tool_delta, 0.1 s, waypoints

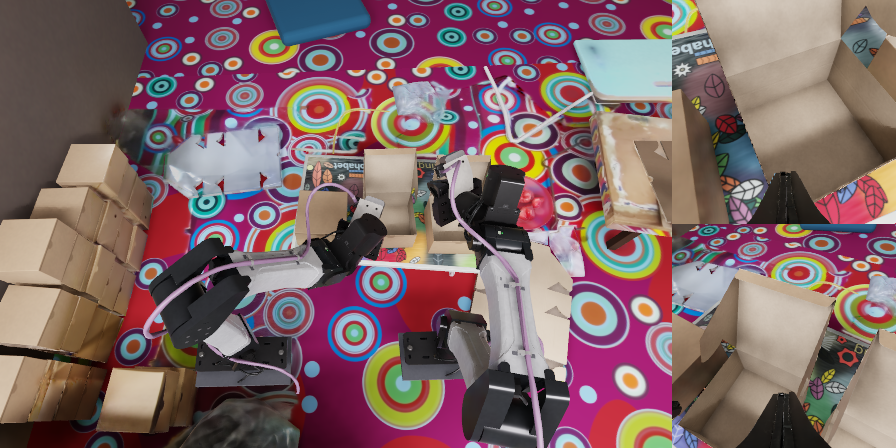R 191 683 438, -41 48 77, 88 1 47, 0. L 61 799 407, 33 60 73, 92 -2 -40, 0. Camera 919, -2 89 46, 100 2 0

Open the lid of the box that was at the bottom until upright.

R504502497499502499500 L536511492495513493500
